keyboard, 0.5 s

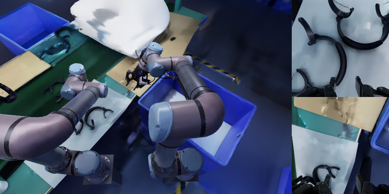R -91 849 601, -48 85 -21, 84 39 -37, 50. L -389 953 531, -8 99 -14, -94 -3 35, 40. Camera 1048, 0 85 52, 100 0 0

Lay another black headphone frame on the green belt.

L> a8 f50 s16 k1 x1
